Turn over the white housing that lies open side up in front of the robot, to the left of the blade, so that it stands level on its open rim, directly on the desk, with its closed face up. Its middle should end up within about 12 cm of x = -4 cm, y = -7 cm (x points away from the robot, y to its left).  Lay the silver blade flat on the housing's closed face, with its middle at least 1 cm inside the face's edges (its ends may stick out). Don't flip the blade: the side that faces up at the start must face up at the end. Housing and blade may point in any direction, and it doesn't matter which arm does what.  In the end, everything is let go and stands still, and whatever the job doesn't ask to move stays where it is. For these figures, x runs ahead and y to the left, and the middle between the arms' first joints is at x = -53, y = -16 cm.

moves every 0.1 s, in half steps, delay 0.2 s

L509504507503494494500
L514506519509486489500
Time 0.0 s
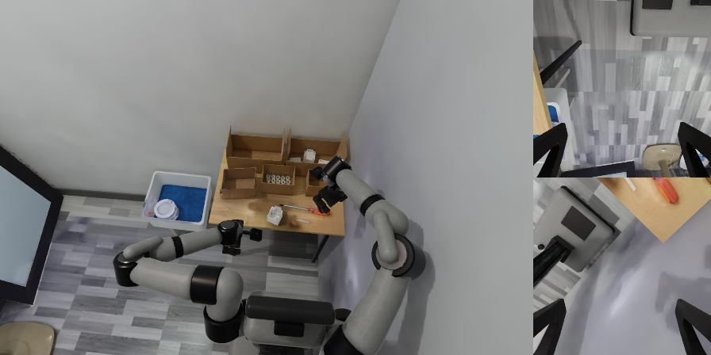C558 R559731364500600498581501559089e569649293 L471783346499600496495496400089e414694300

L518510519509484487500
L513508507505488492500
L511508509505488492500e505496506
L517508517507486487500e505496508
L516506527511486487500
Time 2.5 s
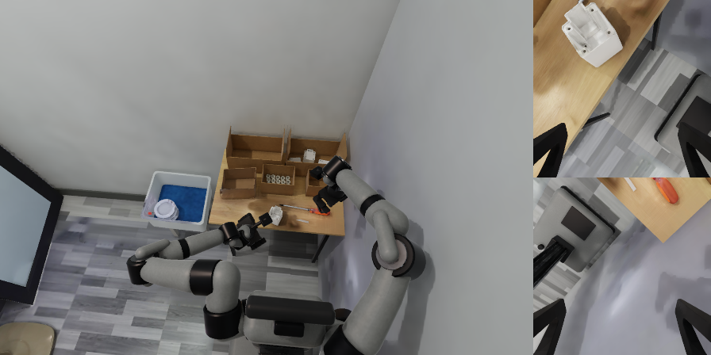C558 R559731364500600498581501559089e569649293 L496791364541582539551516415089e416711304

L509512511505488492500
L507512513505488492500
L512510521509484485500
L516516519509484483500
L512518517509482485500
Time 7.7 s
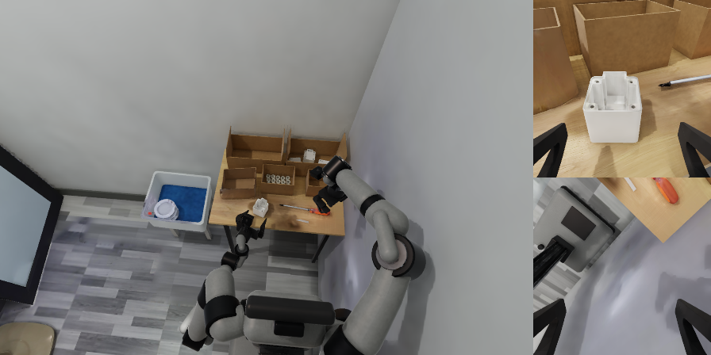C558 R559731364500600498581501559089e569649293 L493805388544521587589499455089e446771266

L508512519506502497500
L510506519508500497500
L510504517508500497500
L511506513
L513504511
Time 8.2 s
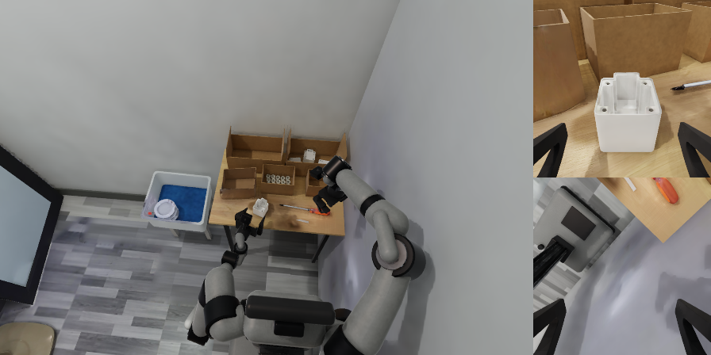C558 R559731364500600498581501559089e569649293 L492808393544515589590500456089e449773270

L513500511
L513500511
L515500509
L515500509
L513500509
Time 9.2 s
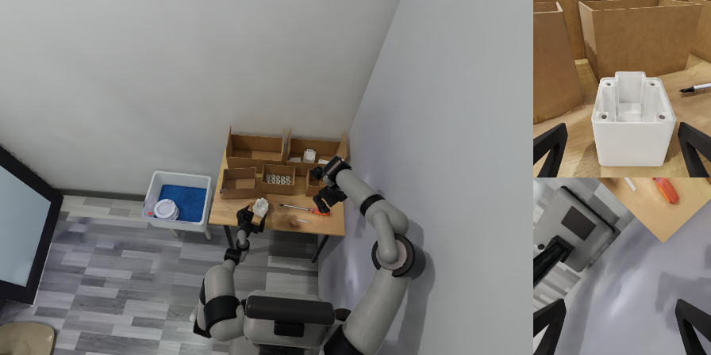C558 R559731364500600498581501559089e569649293 L494811397544515589590500456089e452774275

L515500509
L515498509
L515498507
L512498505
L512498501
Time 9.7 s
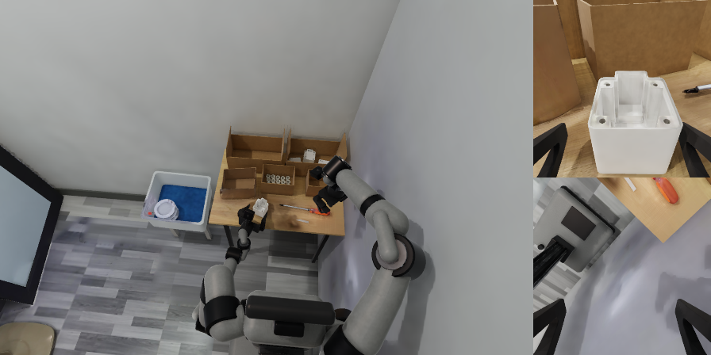C558 R559731364500600498581501559089e569649293 L495812399544515589590500456089e454774277

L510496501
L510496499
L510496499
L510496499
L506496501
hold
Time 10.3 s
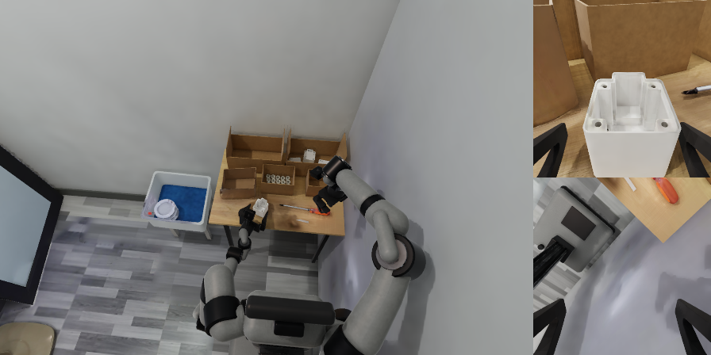C558 R559731364500600498581501559089e569649293 L496812399544514588589500455089e454774278

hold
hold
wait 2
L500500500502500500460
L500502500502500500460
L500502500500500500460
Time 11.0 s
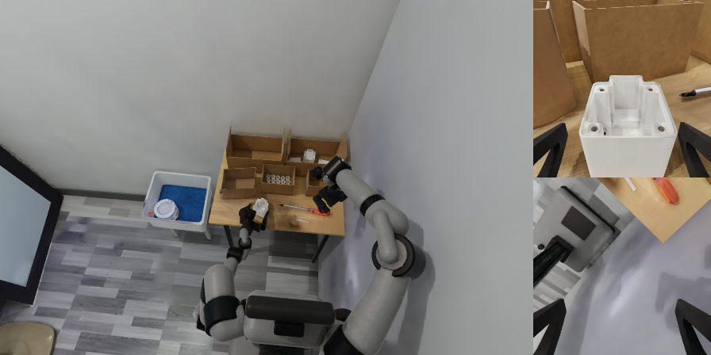C558 R559731364500600498581501559089e569649293 L496811399545514589589500455075e454774278

L500498500500500500460
L500498500500500500460
L498502500500500500460
L498490498501500508490
L500476498504500518490
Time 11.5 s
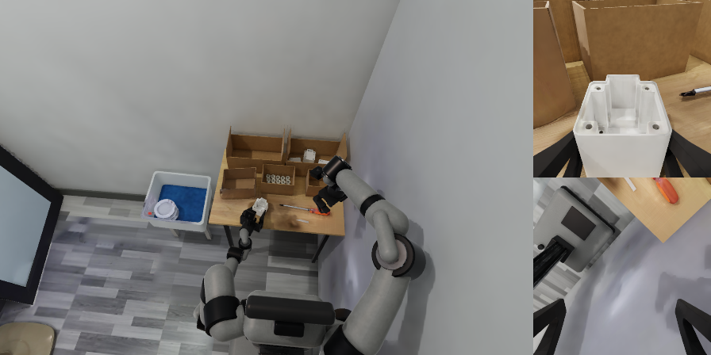C558 R559731364500600498581501559089e569649293 L496812399545514588589501455057e453773278

L498472498506500520490
L496478496506502528490
L495484494507502536490
L498480496509502539490
L496478498509502539490
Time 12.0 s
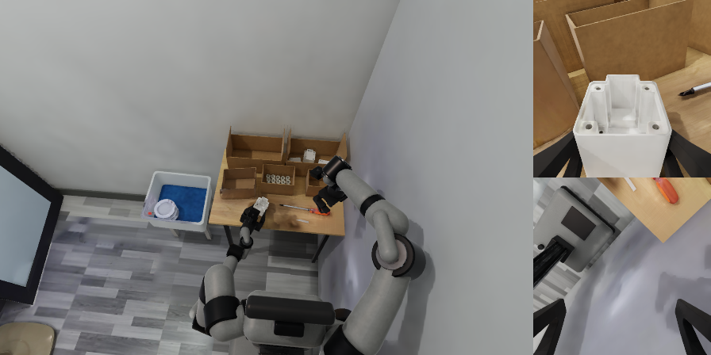C558 R559731364500600498581501559089e569649293 L497807398542521588585524453057e449772278

L496478498509502539490
L496480498509504537490
L498482496509506537490
L496484496509504539490
L498484496511504539490
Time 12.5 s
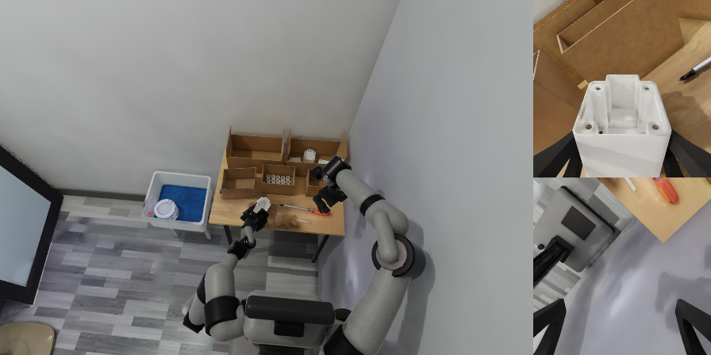C558 R559731364500600498581501559089e569649293 L497804397539528588571551452057e443769279

L500482496511506537490
L498484496511508537490
L497484494511508537490e482488506
L497488494511508537490e484488505
L503492492509508535490
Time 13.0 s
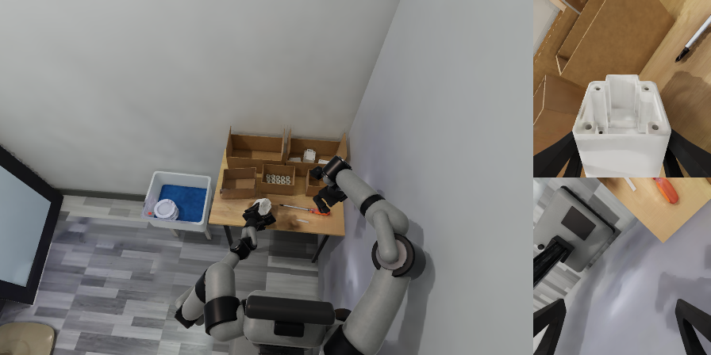C558 R559731364500600498581501559089e569649293 L497801396533533588546576454057e438765282

L501496490509510537490
L499488494513510537490
L498490496513510537490
L499494494513508537490
L497496494513508537490
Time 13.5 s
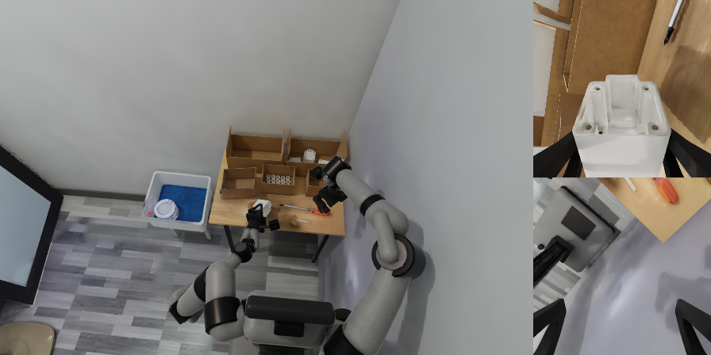C558 R559731364500600498581501559089e569649293 L499801393530535589515590459057e434761285

L499498494513508535490
L494502495513508537490
L493504493515508537490
L495504494515508537490
L495504494515506537490
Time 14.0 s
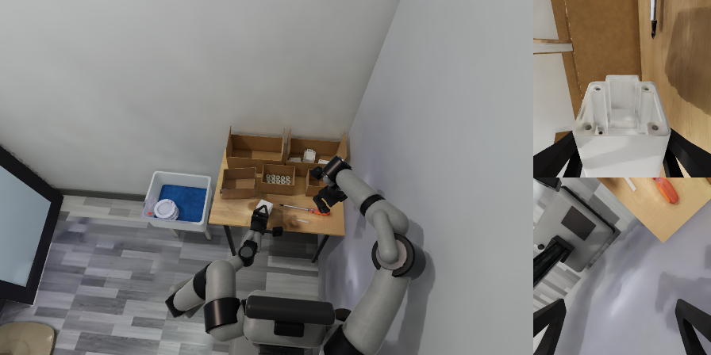C558 R559731364500600498581501559089e569649293 L501799391526532591483594472057e432758289

L496504496517506535490
L496504496517506535490
L496506496517504535490
L500502496519504534490
L500504496519504534490e508492519
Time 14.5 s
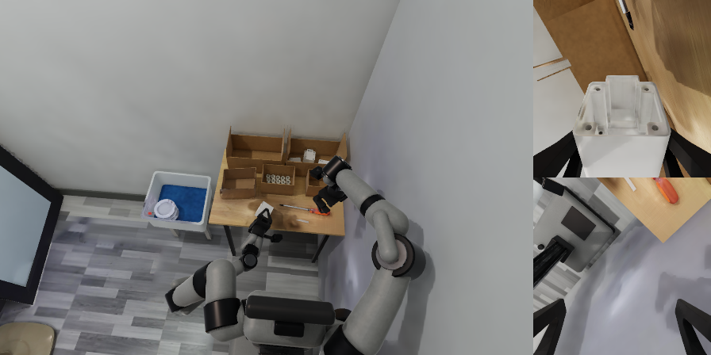C558 R559731364500600498581501559089e569649293 L501801389522527594452587487057e432755292

L502502496519504532490e510494519
L500500502521502532490
L500500502521502532490
L506506495519502532490
L502506498521500532490
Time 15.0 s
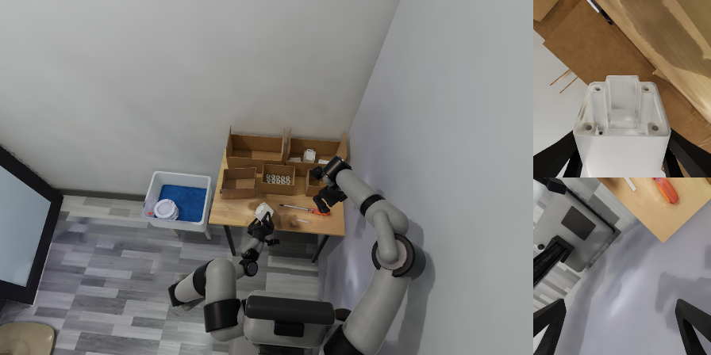C558 R559731364500600498581501559089e569649293 L501802387519517597427568502057e435755295

L502506500521498532490
L504506498519498532490e523490536
L504506498519498532490e541462579
L501500510523498532490
L500486524527496532490
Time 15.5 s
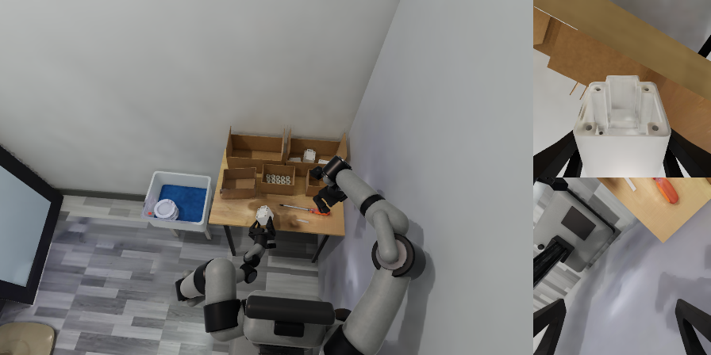C558 R559731364500600498581501559089e569649293 L502808383515508599410542510057e442754302

L508482523527496530490e607464575
L518480519517500517490
L516484519515498513490
L505498510514496517490
L506502505514496521490
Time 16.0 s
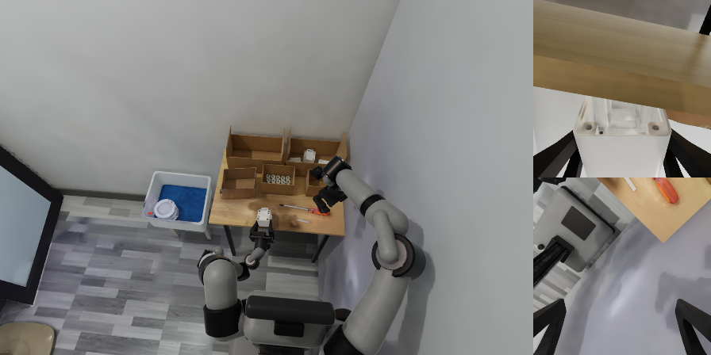C558 R559731364500600498581501559089e569649293 L501808385511495599402517512057e459747317

L508502503509496511490
L510500505506498505490
L506508499505498506490
L502512496505498506490
L503516494503500508490
